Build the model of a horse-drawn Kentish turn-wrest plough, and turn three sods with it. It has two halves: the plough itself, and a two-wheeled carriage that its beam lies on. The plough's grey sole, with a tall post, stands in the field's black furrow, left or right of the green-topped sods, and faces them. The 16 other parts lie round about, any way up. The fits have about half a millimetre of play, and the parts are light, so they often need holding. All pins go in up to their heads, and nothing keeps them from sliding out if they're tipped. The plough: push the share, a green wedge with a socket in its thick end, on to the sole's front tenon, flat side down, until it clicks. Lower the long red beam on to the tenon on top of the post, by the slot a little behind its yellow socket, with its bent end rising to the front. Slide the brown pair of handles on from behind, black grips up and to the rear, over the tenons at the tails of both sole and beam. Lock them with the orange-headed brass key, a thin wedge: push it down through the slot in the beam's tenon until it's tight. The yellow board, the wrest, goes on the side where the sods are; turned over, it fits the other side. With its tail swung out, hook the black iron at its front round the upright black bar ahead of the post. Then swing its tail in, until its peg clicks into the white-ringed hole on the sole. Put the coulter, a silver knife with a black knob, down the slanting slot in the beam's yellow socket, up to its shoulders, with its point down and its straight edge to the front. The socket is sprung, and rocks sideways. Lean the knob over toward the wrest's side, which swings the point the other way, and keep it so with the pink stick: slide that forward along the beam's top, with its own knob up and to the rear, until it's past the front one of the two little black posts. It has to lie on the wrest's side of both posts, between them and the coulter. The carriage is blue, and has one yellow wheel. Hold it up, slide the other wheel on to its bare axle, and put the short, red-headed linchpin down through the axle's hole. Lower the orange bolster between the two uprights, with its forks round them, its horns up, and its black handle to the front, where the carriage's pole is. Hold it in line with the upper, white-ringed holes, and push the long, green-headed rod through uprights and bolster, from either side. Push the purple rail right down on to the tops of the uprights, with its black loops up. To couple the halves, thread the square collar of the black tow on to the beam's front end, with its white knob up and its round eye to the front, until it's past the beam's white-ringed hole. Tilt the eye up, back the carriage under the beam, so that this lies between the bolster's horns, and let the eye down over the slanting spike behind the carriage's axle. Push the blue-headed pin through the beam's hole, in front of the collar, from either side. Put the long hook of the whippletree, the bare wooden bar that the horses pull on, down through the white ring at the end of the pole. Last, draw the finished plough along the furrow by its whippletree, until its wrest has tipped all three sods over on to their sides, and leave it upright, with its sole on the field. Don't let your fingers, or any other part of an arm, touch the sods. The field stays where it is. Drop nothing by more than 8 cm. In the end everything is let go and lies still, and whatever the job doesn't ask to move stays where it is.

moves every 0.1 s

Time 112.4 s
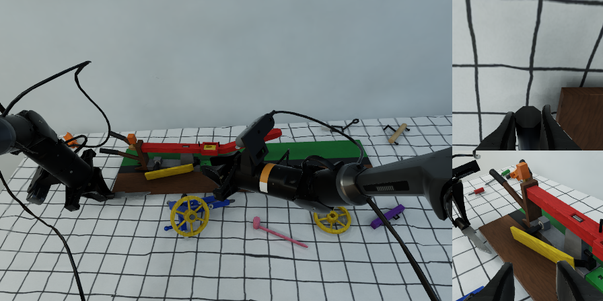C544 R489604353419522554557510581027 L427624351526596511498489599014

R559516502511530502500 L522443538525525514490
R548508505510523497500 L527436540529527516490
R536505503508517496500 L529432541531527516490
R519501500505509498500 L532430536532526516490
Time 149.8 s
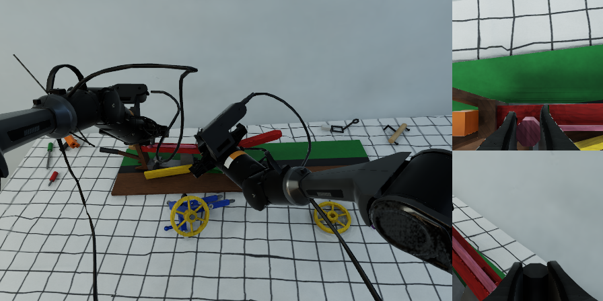C544 R481600375442511581574465558015 L450607377508583555599499487013

R497502489517499496490
R497503489517500496490
R497503489517500496490
R497503490516500497490
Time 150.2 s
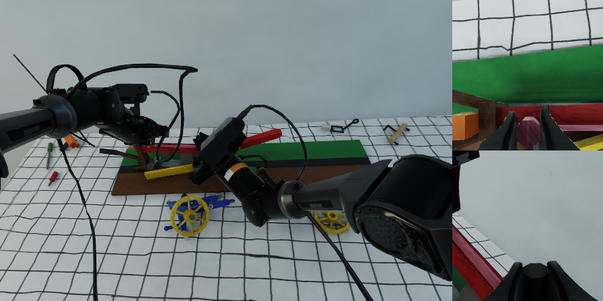C544 R480600372442498582573453550015 L450607377508583555599499487013

R498503490514500497490
R498503492509499497490
R498502494505499498490
R498502496
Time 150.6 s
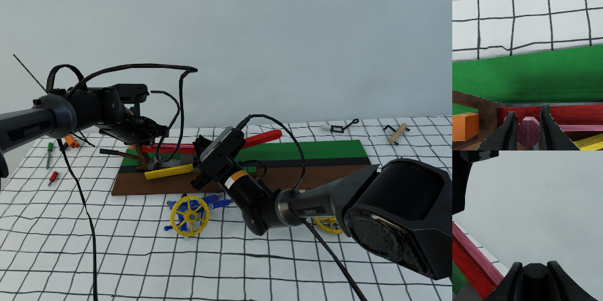C544 R480601371442491581572448546015 L450607377508583555599499487013

R498502497
R498502497
R498502497
R498501497
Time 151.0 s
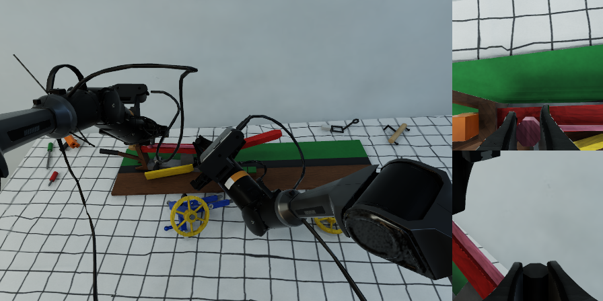C544 R480601371442490581572447545015 L450607377508583555599499487013

R499501497
R499501498
R499501498
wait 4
L502501501498499501490
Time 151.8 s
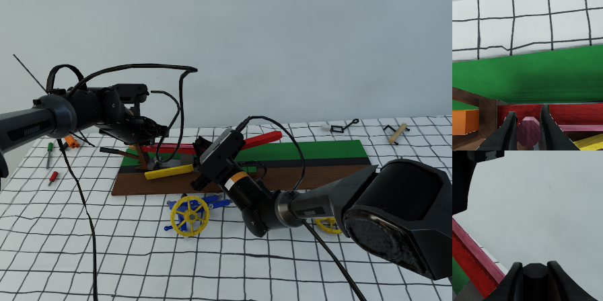C544 R480601370442490581571446545015 L450606377508583555599499487013

L503500502496499502490
L503502501495499502490
L502506498495500502490
L502508497496500502490
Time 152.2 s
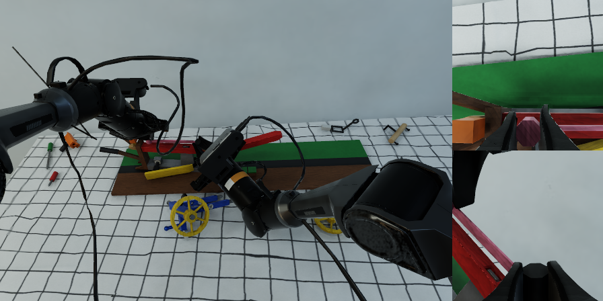C544 R480601370442490581571446545015 L450605378507584553599499489013

L502508497497501501490
L503507497
L503507497
L502506497
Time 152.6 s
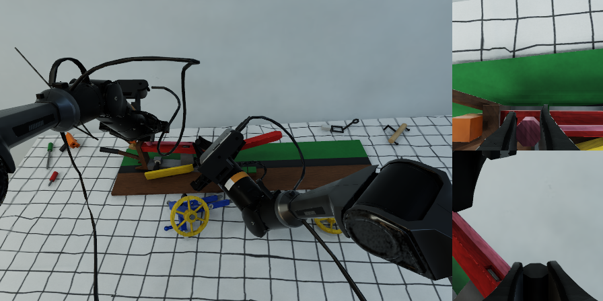C544 R480601370442490581571446545015 L450606378507585552599499489013

L502504498
L501502499
hold
hold
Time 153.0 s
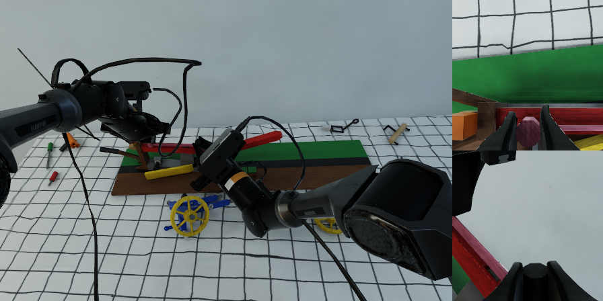C544 R480601370442490581571446545015 L451606378507586551599499488013

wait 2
L502501500
L505501499500500501490
L507501499
L508501499
L508501500
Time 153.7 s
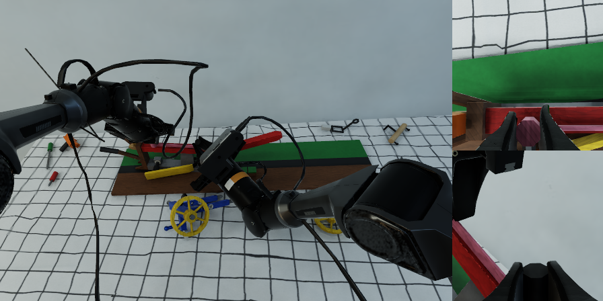C544 R480601370442490581571446545015 L453607377506586551599501487013

L507501500
L507500500
L508500500
L507500500
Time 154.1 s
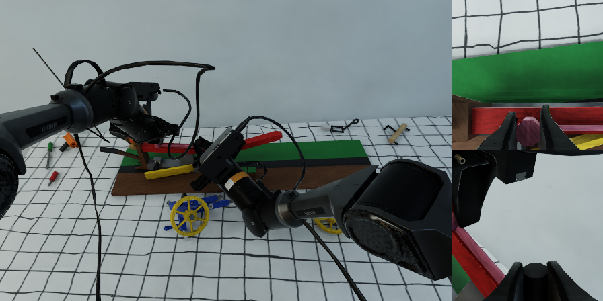C544 R480601370442490581571446545015 L455607377506586551599501487013

L508500500
L508500500
L507500500
L507500500
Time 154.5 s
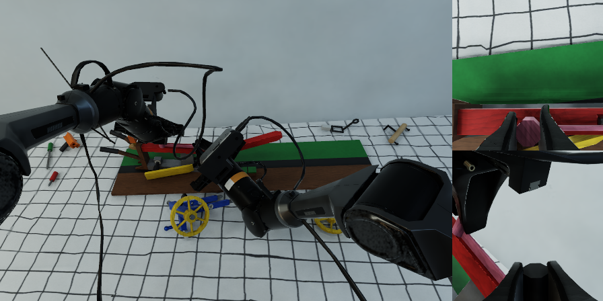C544 R480601370442490581571446545015 L458607377506586551599501487013

L508500500
L508500500
L508500500
L508500499
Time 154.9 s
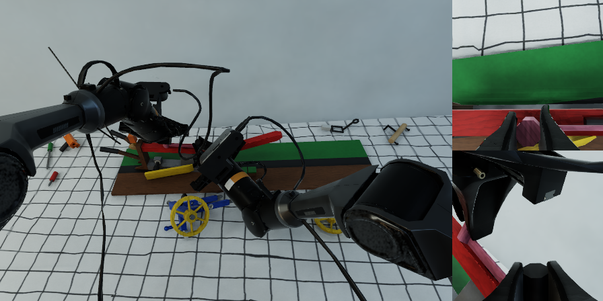C544 R480601370442490581571446545015 L460607377506586551599501487013

L507500499
L507500500
L508500500
L507500500
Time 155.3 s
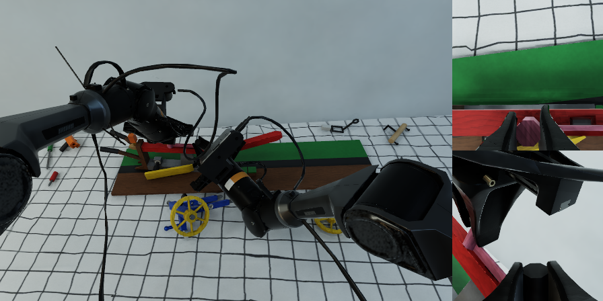C544 R480601370441490581571446545015 L463607377505586551599501487013

L508500499
L508500499
L508501500
L508501500
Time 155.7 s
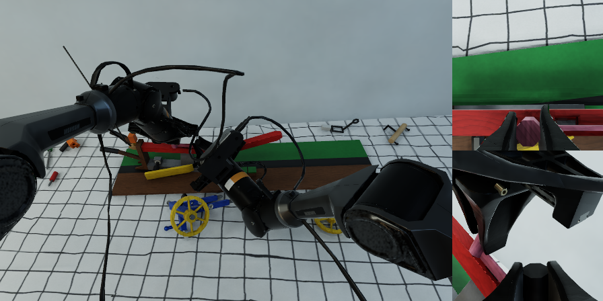C544 R480601370441490581571446545015 L465607376505586551599501488013

L508500500
L508501500
L506501500
L503501500
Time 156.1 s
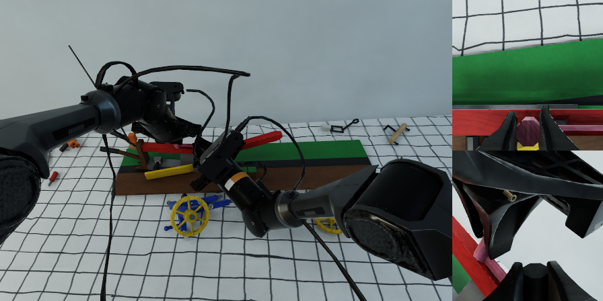C544 R480601370441490581571446545015 L467607376505586551599502488013

L502501500
L502501500
L502501500
L502501500
L502501500
L502501500
L502500500
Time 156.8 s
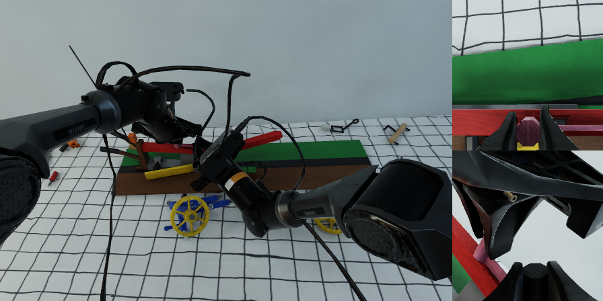C544 R480601370441490581571446545015 L467607376505586551599501488013

hold
hold
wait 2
R500500500500500500514 L501500500500500499514
R500500500500500500512 L501500500500500499512
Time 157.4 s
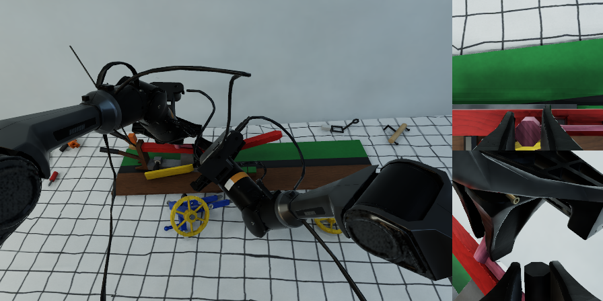C544 R480601370441491581571446546022 L467607376505586551599501488019

R500500500500500500508 L501500500500500499508
R500498500 L498498501
R500498501 L497497502
R500498500 L497498502
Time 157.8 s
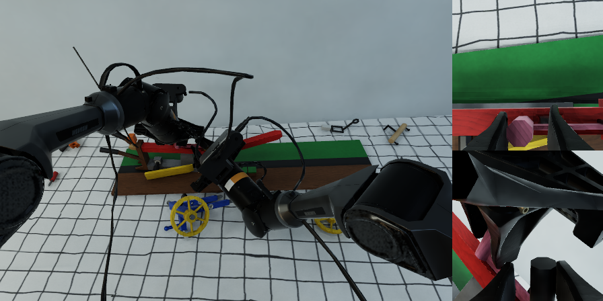C544 R480602370441491581571446546026 L468608376505586551599501488023

R500498500 L497498501
R500498500 L498498501
L498498501
L498498501
L499498500
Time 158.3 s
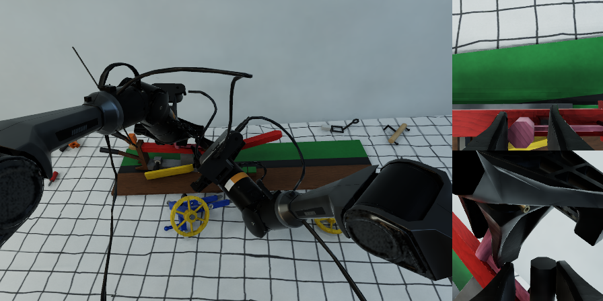C544 R480602370441491581571446546026 L468608376506586551599500488023

hold
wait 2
R507500492 L499489494
R515501483 L499480489
R529489484501501496500 L497465478502502500500
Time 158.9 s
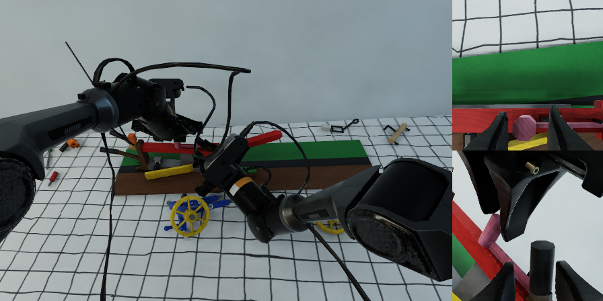C544 R483603367442493581570445546026 L468603375506585553599500488023

R540474490503501492500 L495457468504503499500
R534476495509501481500 L494450458507505498500
R528489498513501470500 L494446453510506497500
R521506496514501462500 L493448447512507496500
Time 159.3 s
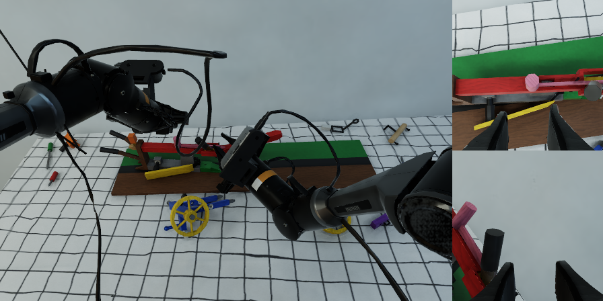C544 R493597364441497581557428539026 L465585362511579560599499484023

R518513494513500459500 L493450445514508496500
R519514493514498459505 L492455441515508496500
R520513493514497459505 L491459438516508496500
R521512492515496459500 L490468437517508497500
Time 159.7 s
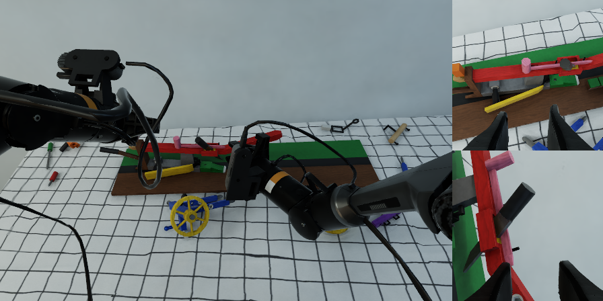C544 R498601361440510579522407528030 L461570345519568571597497476023

R522513491515495459500 L490474437517508497500
R523513490514494460500 L491484445515507498500
R524514490514493461500 L493490451514506498500
R519510505510494470500 L495496463511504498500
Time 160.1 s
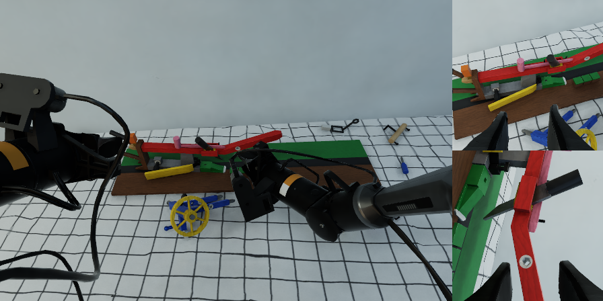C544 R504606357441525577473404510030 L457561324527551582595500468023

R515507521507496479500 L496499472508504499500
R510502527503498489500 L499501485504503499500
R505499527502499495500 L501502493
R503501517 L501502498
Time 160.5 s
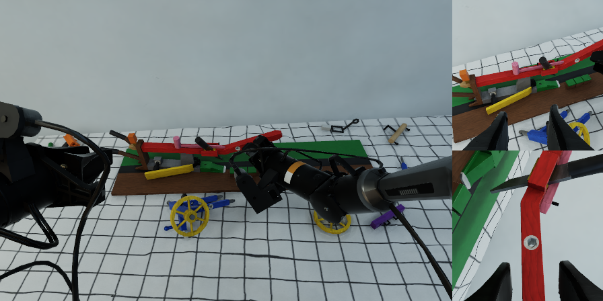C544 R507606364442528576460408503030 L456560318531545584594501465023

R502503509 L500502500
R502503505 L500503500
R503502504 L500503500
R503501504 L500502500
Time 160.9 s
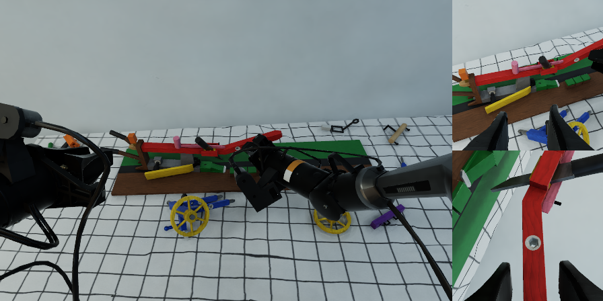C544 R507606365442528576460409503030 L456560318531545584594501465023

R503501504 L500501501
R502501504 L500501501
R501501503
hold
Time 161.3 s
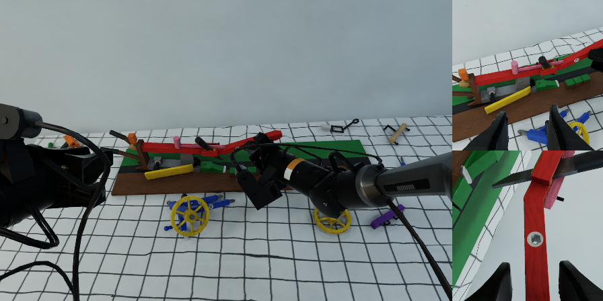C544 R507607366442529576460409504030 L456560318531545584594500465023

hold
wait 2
R494502507
R487503513501501500500
R485505516
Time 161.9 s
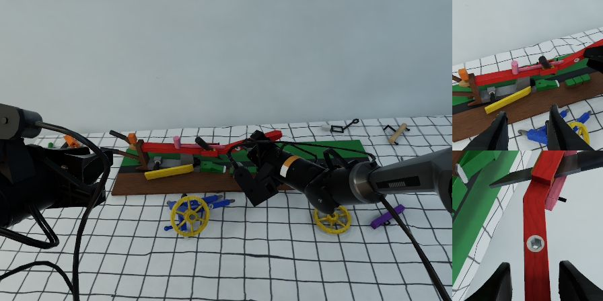C544 R506607369443529577460409504030 L456560318531545584594501465023

R484506516
R489504509
R493502503
R496501499
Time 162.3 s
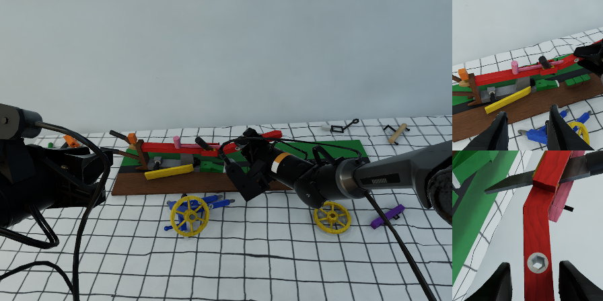C544 R503609372443529577460409504030 L456560318531545584594500465023

R497500498
R497499498
R497499498
R498499499
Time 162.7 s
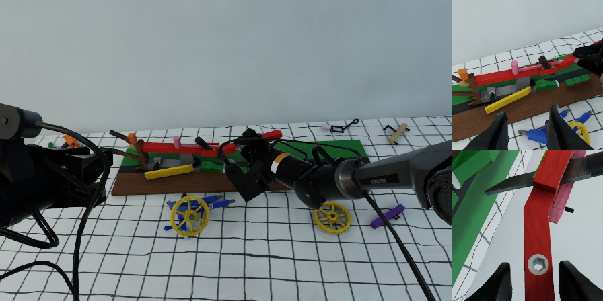C544 R503609372443529577460409504030 L456560318531545584594500465023

hold
R499499500500500500478
R500499500500500500478
R500499500500500500490
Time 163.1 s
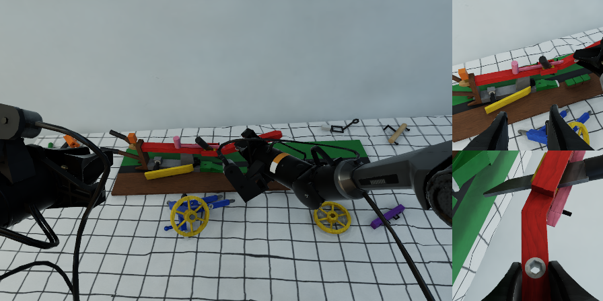C544 R502609372443529577459409504016 L456560318531545584594501465023

R500500500500500500493
R500500500500500500493
R500500499500500500492
hold
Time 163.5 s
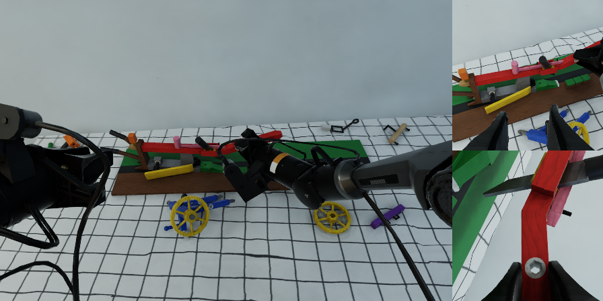C544 R502609372443529577459409504016 L456560318531545584594501465023

hold
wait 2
R501501505500497500490
R502501510500494500490
R502501514500492500490
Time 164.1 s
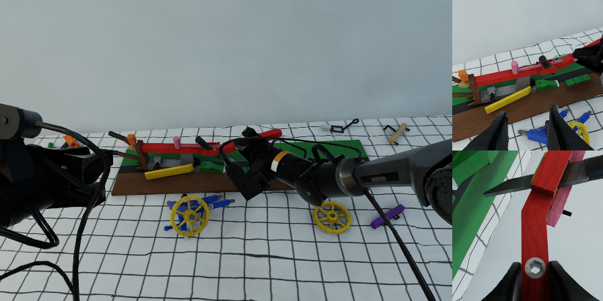C544 R502609373440529575459409502016 L456560318531545584594501465023

R502502515499491500490
R502502511499494500490
R503502506499497500490
R503502503
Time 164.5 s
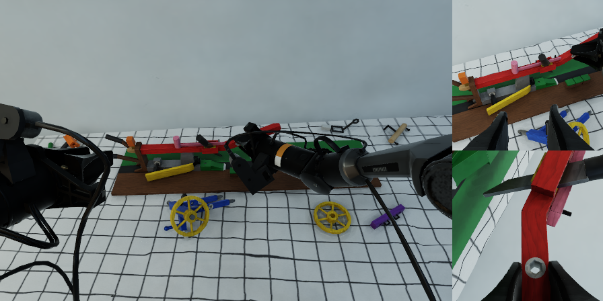C544 R502609376435529570459409499016 L456560318531545584594501465023

R503502503
R503502503
R503502503
R503502503
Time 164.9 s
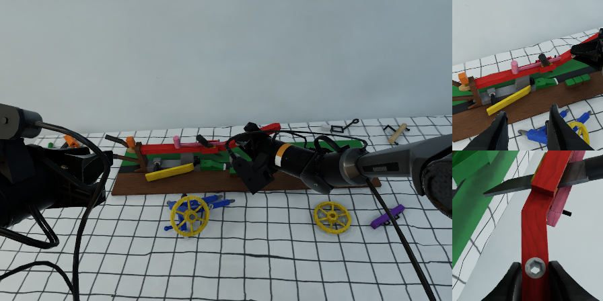C544 R502609376435529570459409499016 L456560318531545584594500465023

R502502502
R502502502500501500514
R502502502500501500514
R502502501500501500510
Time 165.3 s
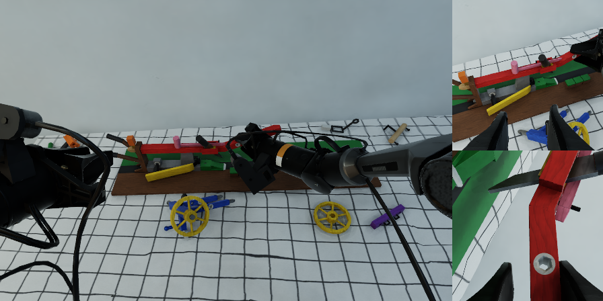C544 R503610377435530570459409500028 L456560318531545584594500465023

hold
R499497499
R498497499
R498498499
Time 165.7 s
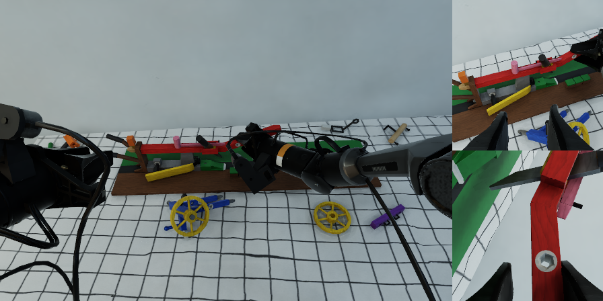C544 R503610377436529571459409500028 L456560318531545584594500465023

R498498499
R498498499
R498498498
R498498499
R498498499
R498498499
R499498499
hold
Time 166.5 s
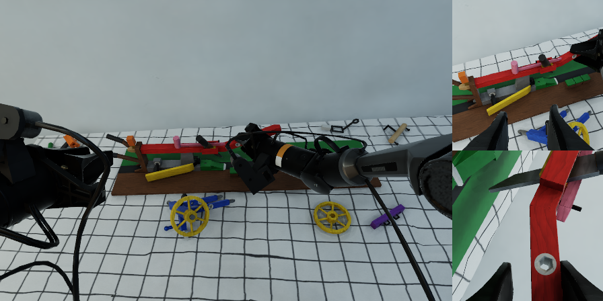C544 R503610377436529571459409500028 L456560318531545584594500465023

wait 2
R509497493
R517496486499501500500
R520496466498502500500 L510501511497501501507
R520497451497503501500 L520503523494502501507
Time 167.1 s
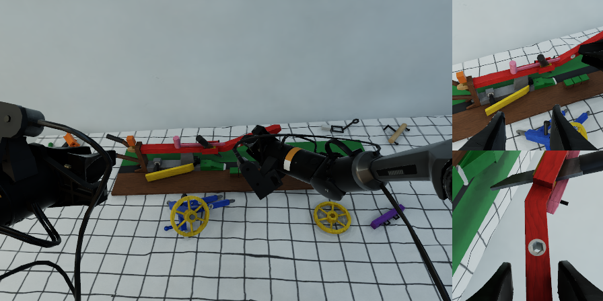C544 R507607370436530571459409501028 L458561319532546583593500464028

R531479462490511509500 L535508537491503501513
R541461480484519517500 L547514546489504502510
R551449492480525524500 L556520546489504503514
R558450495477528527500 L561524542490505503510
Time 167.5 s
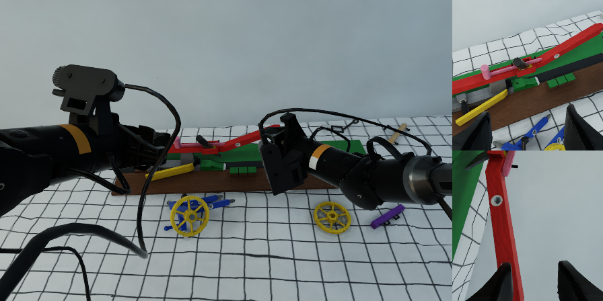C544 R519591362445528579479404520028 L473567334534558574592497460046

R559459489475527529500 L563529536492505504513
R558465484475527530500 L565531530494505504509
R556470477476526532500 L566534524495505503511
R554473473477526532500 L567537519495505503508
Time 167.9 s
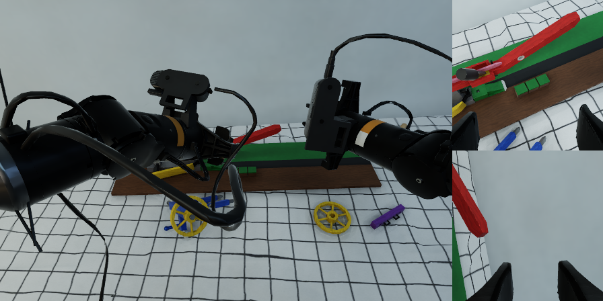C544 R536575357459530586521411541028 L494579343535566567590497456061

R553477468479525533500 L567539512496505504511
R551480464480525534500 L567541507496506504508
R547485460480524535500 L565544501497506504510
R544489457481524536500 L564545497497506503507
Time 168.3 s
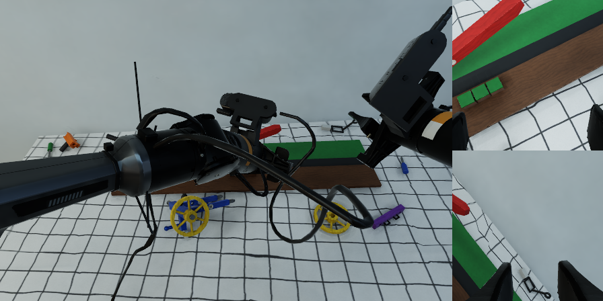C544 R552563345471533590564437544028 L515594345536571560587499450074

R539494453482523537500 L562547492498506503510
R537497450482523537500 L561548488498507503507
R532502453484520532500 L557548484499507503509
R527505457486518529500 L554548481499506503506
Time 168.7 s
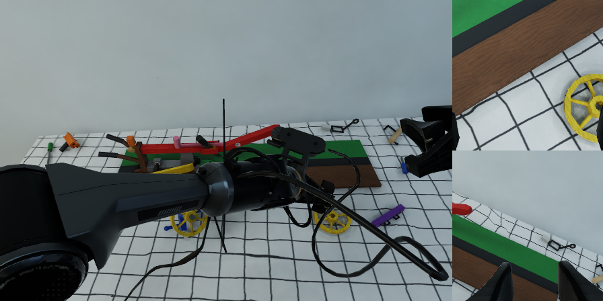C544 R564558329479537591591475532028 L534611341538574555583500444086

R519509466488514524500 L546542481499505502507
R515510473490511519500 L540538482500505502505
R509510484493507510500 L530528485500504502500
R505510493495504504500 L523522487500504501500
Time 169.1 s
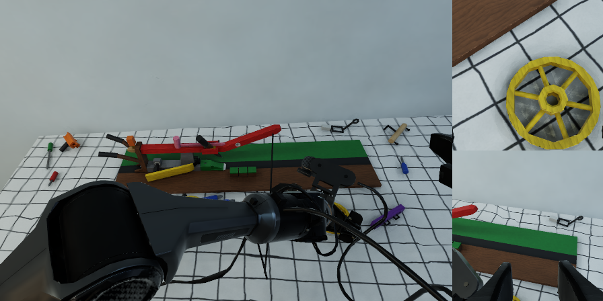C544 R568558320481538591598497522028 L546623335539576552580501440092

R503509498496502501500 L514512492
R502509500497501499500 L508505496
R501509500497500499500 L505501498
R501508500497500499500 L505500499
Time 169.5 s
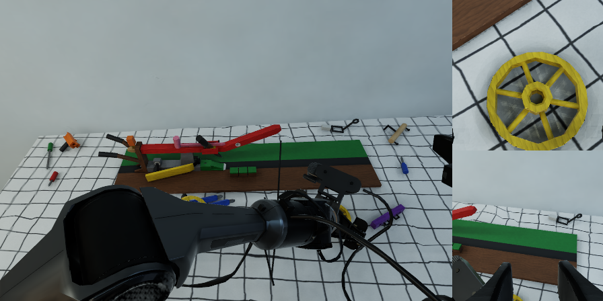C544 R569559320482539590598498521028 L548625334540576551579500439092

R500506500497500499500 L503500499
R501504500
R501503501
R501502501
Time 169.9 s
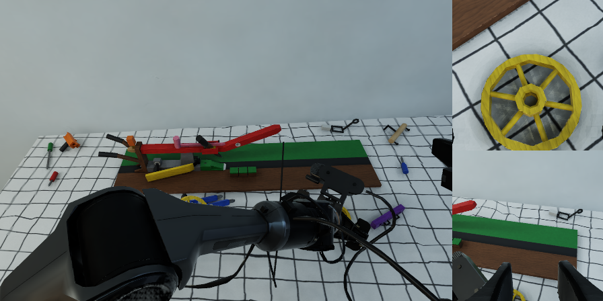C544 R569560320482540590598498521028 L549625334540576551579500438092

hold
hold
hold
hold
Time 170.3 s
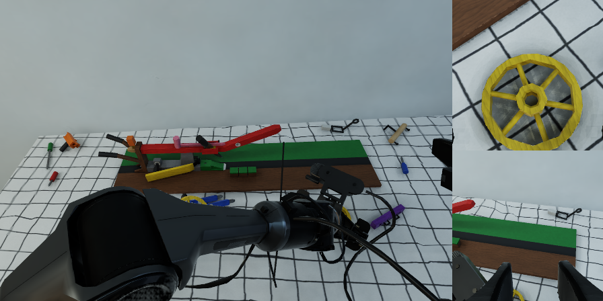C544 R569560320482541590598497521028 L549625334540576552579501438092

hold
hold
hold
L504508504500498500500
L508515509500497501500
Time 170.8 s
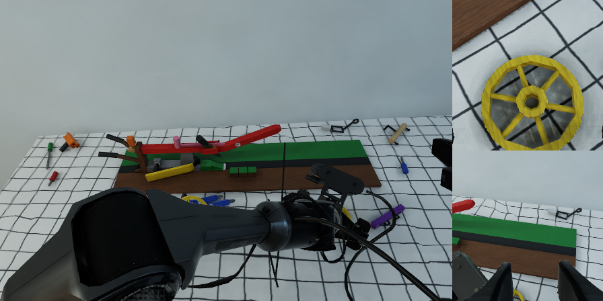C544 R569560320482541590598497521028 L549626335539576552579501439092

L510519512
L509519513
L505512509
L501505506
